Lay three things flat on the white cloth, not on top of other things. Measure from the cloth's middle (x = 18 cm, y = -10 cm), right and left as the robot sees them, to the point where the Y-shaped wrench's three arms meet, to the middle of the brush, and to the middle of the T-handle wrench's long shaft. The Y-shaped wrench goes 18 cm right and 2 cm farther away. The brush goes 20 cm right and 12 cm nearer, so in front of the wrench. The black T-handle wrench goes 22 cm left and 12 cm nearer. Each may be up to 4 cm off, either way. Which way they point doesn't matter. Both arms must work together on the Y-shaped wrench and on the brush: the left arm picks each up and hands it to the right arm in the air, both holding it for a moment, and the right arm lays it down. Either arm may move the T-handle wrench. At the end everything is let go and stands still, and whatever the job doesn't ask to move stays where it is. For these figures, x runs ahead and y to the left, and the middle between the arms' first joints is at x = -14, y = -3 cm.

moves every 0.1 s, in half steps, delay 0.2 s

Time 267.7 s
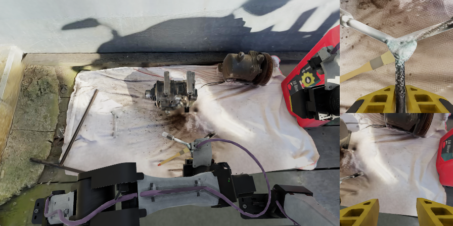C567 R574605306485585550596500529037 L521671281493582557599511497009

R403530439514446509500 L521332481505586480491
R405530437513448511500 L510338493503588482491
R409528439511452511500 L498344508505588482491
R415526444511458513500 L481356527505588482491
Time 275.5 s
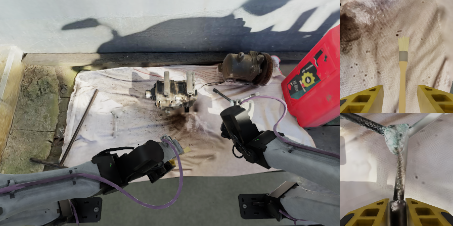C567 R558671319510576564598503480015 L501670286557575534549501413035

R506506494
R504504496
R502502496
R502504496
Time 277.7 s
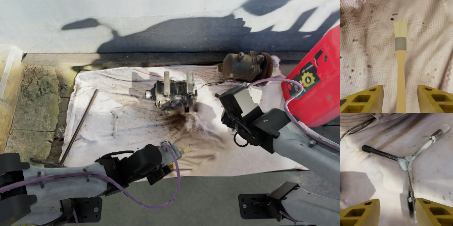C567 R555651320514585551593506464035 L500678285559575532546501411035

R513520441466512498500
R508514460478508499500
R501506476486504501500
R499502484490502502500
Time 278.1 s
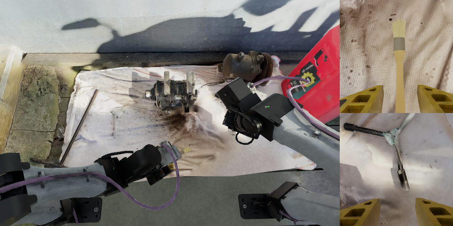C567 R556651313517592535590500456035 L500678285560574531545501411035

R496500490492502502500
R496498496
R496498500
hold
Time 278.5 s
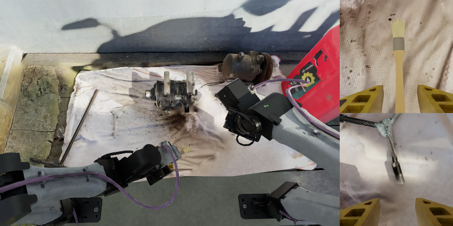C567 R556652311517594530589499455035 L500678285560574530544501410035

hold
hold
L498502500498500502465
L498502500498500502465
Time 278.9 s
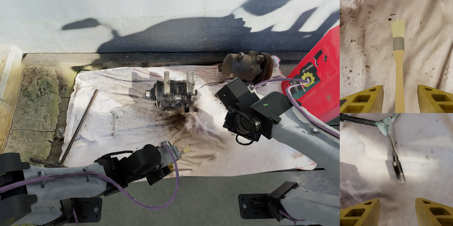C567 R556652311516594530589499454035 L500678285560574530544501410035

L498502502500498502486
L498500502500498502491
L498500502500498502491
L498500502500498502491
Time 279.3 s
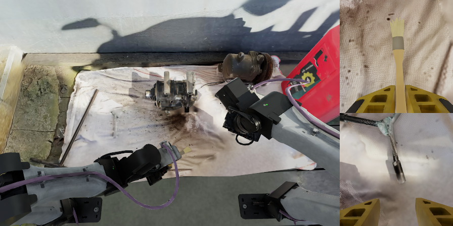C567 R556651311516594530589499454035 L500678284560574529544500410010

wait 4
R493482490486510507500 L498472500
R485464479471524517500 L498442500
R475452471459534526500 L510400502500492500491
R474454457450540530500 L530366505502488496491
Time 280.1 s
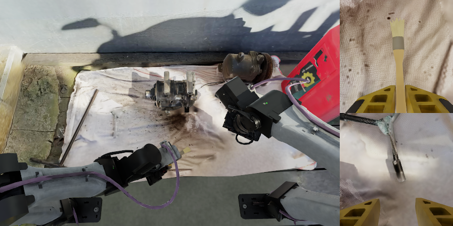C567 R554649311514596526588499453035 L498677284558576529544501410010

R471464440444542533500 L574376508502484494491
R465470434442544535500 L600406503500482498491
R453478434444544539500 L600448503498480502491
R445484439446544541500 L590472506498480504491
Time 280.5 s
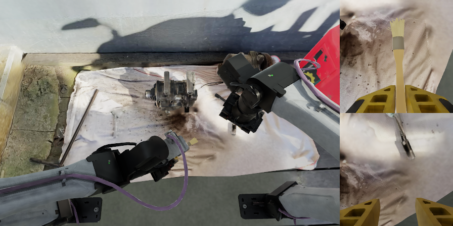C567 R549641309501600505577503437035 L509656286559574534549501413009

R437496445454538536500 L554482509500484500491
R430504455465530528500 L530486507500488496491
R450504467477522519500 L514488503502492494491
R467502478485514513500 L516486501502496492491
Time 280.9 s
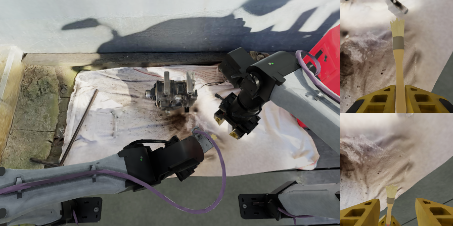C567 R542640303484598487564500423035 L519654286552577536555502416009

R487502487490510507500 L520484501502498490491
R494504492492506504500 L522482501503500488491
R496504492494504504500 L522482501502500490491
R498504492494504502500 L520484503502500490491
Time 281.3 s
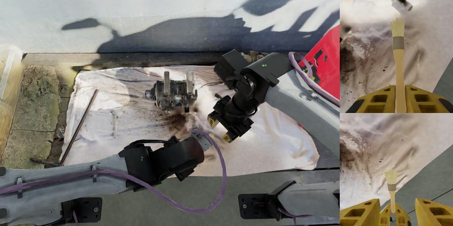C567 R538640301479596483561499421035 L518655286551578537556502417009

R498504494 L516486503502500492491
R500506494 L510494502
R502506496 L504500500
R504506496
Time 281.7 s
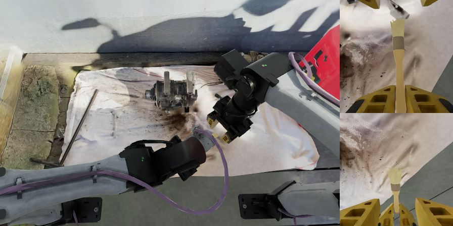C567 R537640300478596482559499420035 L520652287554575538557501418009

hold
hold
hold
hold
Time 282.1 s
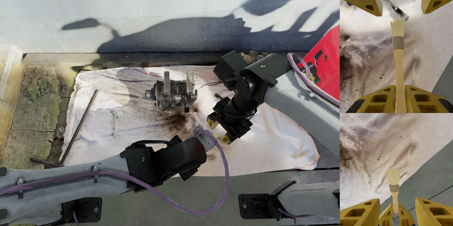C567 R538641300478596481559498420035 L521652287554575538557501418009

R490516498
R480532493502498502500
R476542493
R472542495
R474534501
